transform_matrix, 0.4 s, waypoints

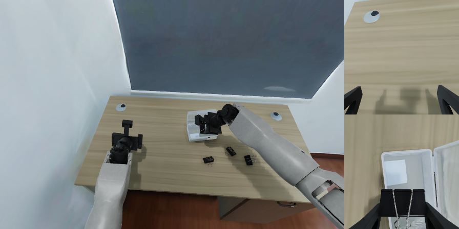R 662 -108 111, 24 38 -89, 97 0 26, 49. L 607 272 125, 80 6 -60, -2 -99 -13, 89. Base. Camera 158 62 841, 63 0 -77, 0 -100 0
right matrix: -0.100 0.966 0.238 0.662 0.925 0.002 0.381 -0.108 0.367 0.258 -0.894 0.111; gripper: 0.049
left matrix: 0.600 -0.020 0.800 0.607 -0.116 -0.991 0.062 0.272 0.791 -0.130 -0.597 0.125; gripper: 0.089
base: 0.000 0.000 0.000

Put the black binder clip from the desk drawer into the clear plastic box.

right matrix: -0.142 0.961 0.237 0.676 0.916 0.037 0.400 -0.085 0.375 0.274 -0.885 0.112; gripper: 0.039
left matrix: 0.600 -0.021 0.800 0.607 -0.117 -0.991 0.061 0.272 0.791 -0.130 -0.598 0.125
